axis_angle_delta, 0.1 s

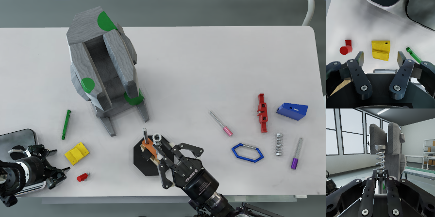R 297 29 323, 68 72 18, 73 -69 -1, 19. L 287 338 60, 32 -38 -87, 76 65 0, 66. Camera 141 18 1183, 28 1 -96, 2 -100 0

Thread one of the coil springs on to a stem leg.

right position: -0.1 0.1 -1.2; rotation: 0.31 0.44 0.84 0.2; gripper: 0.0
left position: 0.0 0.0 0.0; gripper: 6.6
